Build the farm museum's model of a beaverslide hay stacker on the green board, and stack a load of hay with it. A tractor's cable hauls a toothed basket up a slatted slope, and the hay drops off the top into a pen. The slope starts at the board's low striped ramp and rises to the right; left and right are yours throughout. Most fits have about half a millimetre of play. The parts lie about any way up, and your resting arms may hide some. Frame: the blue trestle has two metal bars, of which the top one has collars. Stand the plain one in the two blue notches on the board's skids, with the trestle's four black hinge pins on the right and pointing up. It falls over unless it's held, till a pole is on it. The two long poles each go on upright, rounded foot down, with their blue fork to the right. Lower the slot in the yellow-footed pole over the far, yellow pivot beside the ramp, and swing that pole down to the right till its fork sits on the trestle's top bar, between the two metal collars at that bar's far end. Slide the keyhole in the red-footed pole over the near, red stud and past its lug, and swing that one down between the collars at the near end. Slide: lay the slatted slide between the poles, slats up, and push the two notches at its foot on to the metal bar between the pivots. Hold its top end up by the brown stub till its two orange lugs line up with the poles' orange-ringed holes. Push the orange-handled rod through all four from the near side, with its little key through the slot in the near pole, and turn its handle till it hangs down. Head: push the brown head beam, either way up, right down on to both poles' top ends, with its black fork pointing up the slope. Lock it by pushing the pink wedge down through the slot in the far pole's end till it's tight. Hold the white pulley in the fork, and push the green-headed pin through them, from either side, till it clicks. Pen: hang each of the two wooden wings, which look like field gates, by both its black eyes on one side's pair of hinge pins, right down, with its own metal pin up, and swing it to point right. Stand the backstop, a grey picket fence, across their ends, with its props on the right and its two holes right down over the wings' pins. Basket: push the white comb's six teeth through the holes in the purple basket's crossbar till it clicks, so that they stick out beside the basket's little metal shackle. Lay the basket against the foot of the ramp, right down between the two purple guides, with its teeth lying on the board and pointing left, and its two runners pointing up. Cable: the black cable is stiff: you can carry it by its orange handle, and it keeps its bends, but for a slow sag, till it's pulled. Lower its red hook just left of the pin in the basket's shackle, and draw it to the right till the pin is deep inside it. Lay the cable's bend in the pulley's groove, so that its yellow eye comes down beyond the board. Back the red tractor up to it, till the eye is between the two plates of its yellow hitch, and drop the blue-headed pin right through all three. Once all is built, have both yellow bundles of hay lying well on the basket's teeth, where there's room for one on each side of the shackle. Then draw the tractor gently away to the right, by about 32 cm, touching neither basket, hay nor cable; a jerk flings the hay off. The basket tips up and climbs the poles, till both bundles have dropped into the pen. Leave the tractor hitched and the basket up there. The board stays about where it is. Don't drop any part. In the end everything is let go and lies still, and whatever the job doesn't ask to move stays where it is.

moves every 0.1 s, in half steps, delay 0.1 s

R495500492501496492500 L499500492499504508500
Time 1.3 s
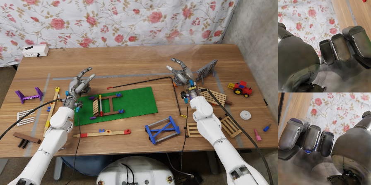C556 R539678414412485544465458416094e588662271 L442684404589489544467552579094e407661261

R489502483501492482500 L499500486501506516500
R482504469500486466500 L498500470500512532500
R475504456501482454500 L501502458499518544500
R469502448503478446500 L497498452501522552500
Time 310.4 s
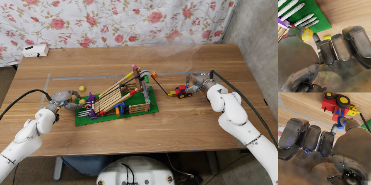C556 R557694393478596518470511405009e610647263 L422712379529594515455499590024e382642248

R440532534498514524493
R462524524499510516493
R477516517499506510493
R493504512500504504493
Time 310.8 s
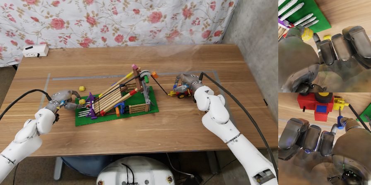C556 R548700397468593518464506407009e601654267 L422712379529594516455499590024e382642248

R499498508
R504494506
R504494506
R506494506
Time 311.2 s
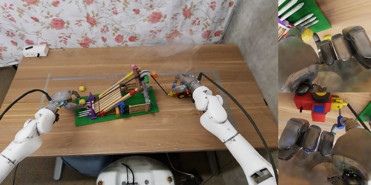C556 R547701397467593518463505407009e600655267 L422712379529594515455499590024e382642248

R506494504
R504496502
R502498502
hold
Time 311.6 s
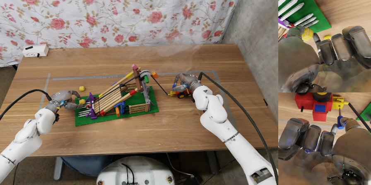C556 R547700397467593519462505407009e600655267 L422712379529594515455499590024e382642248

hold
R502500502
R502502502502502502493
R502504500
R500508496500502500493
R500510496500504500493
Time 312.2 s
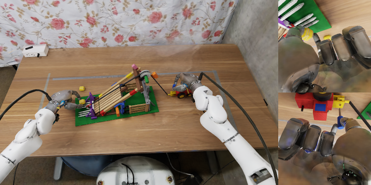C556 R548700398467592520461506408009e600655267 L422712379529594515455499590024e382642248

R498508498
R494510496
R496510498
R498514498
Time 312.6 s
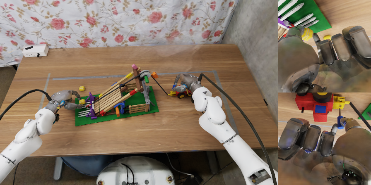C556 R548701398467592521460506409009e599656267 L422712379529594515455499590024e382642248

R498514498
R498514498
R498514496
R498510496
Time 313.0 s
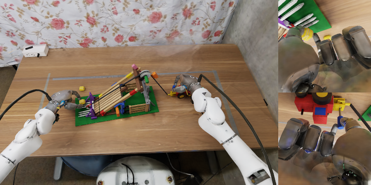C556 R548703398467592521460506409009e599656267 L422712379529594515455499590024e382642248

R500506496
R500504498
R500504498
R500504498
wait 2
R500508500
R500514500
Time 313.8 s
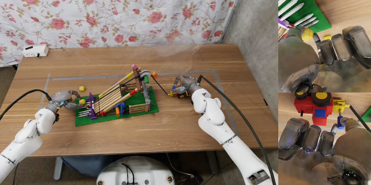C556 R548704398467592521460506409009e599656266 L422712379529594515455499590024e382642248

R500516500
R498516500
R498514500
R498514500
